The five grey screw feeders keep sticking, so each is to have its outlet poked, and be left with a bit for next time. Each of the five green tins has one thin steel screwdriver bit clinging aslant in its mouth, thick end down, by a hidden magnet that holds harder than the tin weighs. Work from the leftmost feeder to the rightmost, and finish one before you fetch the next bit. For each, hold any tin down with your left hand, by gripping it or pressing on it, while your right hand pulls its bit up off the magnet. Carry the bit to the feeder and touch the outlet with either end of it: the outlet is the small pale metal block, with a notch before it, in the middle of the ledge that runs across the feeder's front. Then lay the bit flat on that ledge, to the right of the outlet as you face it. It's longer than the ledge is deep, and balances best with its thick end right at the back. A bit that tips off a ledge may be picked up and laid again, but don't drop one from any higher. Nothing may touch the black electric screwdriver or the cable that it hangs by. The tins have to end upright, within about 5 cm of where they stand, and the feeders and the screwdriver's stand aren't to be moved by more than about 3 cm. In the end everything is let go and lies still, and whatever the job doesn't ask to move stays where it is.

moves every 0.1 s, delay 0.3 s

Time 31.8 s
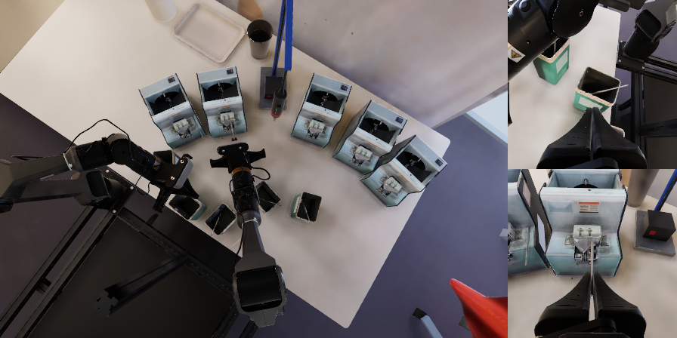C580 R487719312482555581598501522001 L462697266560569458460480410000

R504510510501499501500
R497507513501499501500
R495506514502500500500
R496506512
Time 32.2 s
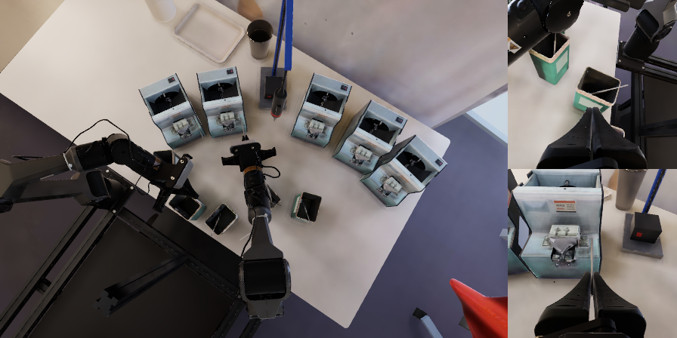C580 R494722315482551584598501521001 L462697266560569458460480410000

R496505508
R496505507501500500500
R496506507
R496508507
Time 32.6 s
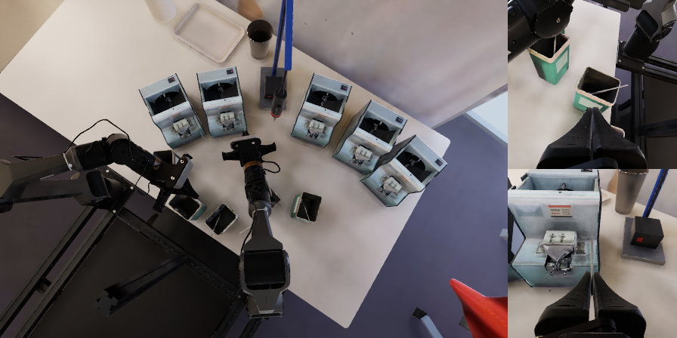C580 R494723320481549585598501521001 L462697266560569458460480410000

R496508504
R497508502
R497507501
R497507500
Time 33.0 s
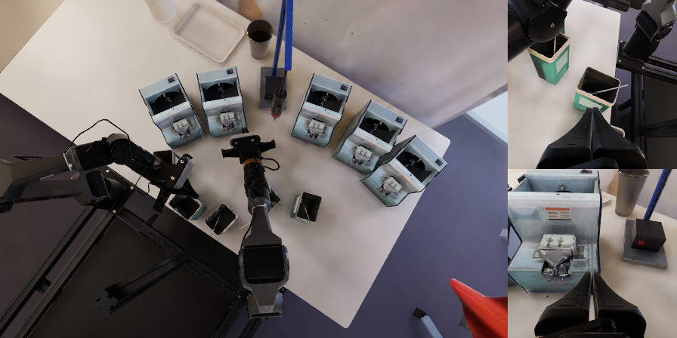C580 R493723322481548586598500521001 L462697266560569458460480410000

R498506500
R498505500
R498505499500500500514
R497504499500499500514
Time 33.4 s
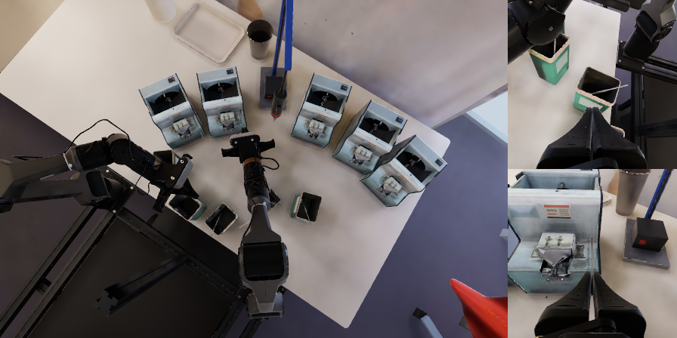C580 R493725323481548586598500521001 L462697266560569458460480410000

R497504499500499500510
R498505499
R499504499
R499503499
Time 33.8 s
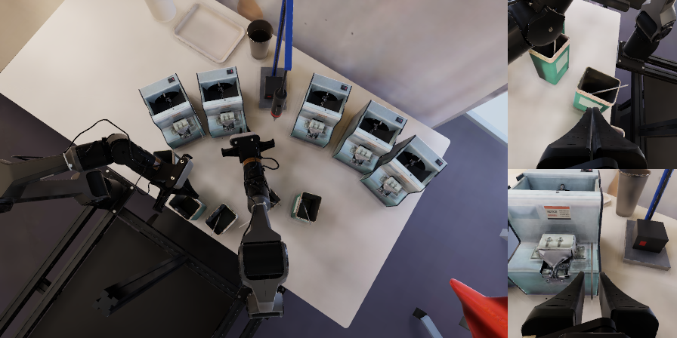C580 R493725323481547586598501521014 L462697266560569458460480410000

R499501499
hold
hold
hold
